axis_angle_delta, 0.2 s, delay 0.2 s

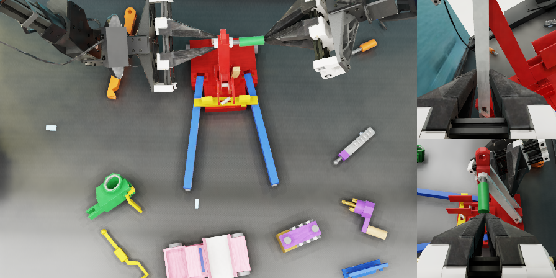R 183 -84 158, -8 86 -50, 100 9 0, 0. L 208 7 87, 1 -100 9, -87 -5 -48, 12. Camera -149 -10 780, 27 2 -96, 3 -100 -1

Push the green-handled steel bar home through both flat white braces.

right position: -0.3 0.0 -0.1; rotation: -0.17 0.57 -0.80 0.4
left position: 0.1 -0.1 0.0; rotation: 0.76 0.27 0.60 0.2; gripper: 0.0
